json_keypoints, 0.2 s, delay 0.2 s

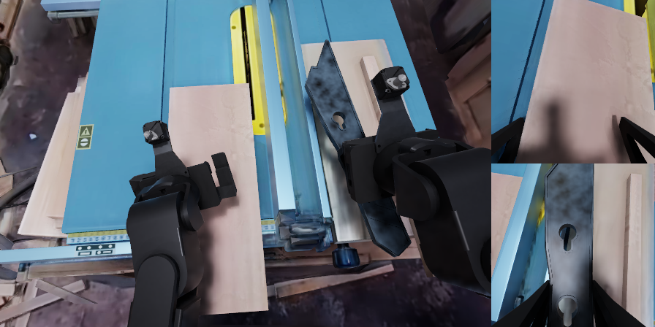R 474 -49 126, 57 14 -81, 24 -97 0, 42. L 482 197 29, 66 -2 -75, 20 -96 20, 100. Camera 291 102 513, 39 1 -92, 1 -100 -1
{"right": {"points": [405.9, -65.5, 222.9, 467.0, -18.7, 125.8, 481.8, -78.4, 125.9]}, "left": {"points": [403.2, 198.8, 119.2, 494.2, 139.2, 40.8, 470.0, 254.0, 16.9]}}

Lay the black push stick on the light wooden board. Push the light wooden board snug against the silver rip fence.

{"right": {"points": [397.4, -6.6, 221.0, 459.7, 35.6, 124.0, 472.1, -14.3, 123.9]}, "left": {"points": [400.1, 219.4, 150.3, 493.7, 160.3, 74.7, 470.3, 274.7, 50.4]}}
